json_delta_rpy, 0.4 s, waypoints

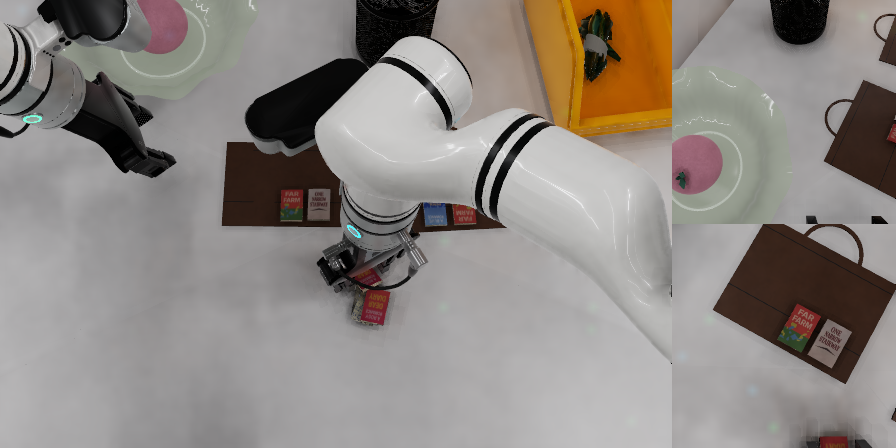R 359 -35 18, 4 3 -100, 47 -88 0, 32. L 468 156 82, 20 -31 -93, -90 -44 -5, 39. Camera 99 0 785, 37 -1 -93, -3 -100 0

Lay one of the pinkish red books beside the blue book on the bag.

{"right": {"position": {"x": -0.8, "y": 2.2, "z": -1.7}, "rotation": {"roll": 0.0, "pitch": -0.2, "yaw": 0.1}, "grip": 0.23}, "left": {"position": {"x": 0.0, "y": -0.2, "z": -0.1}}}
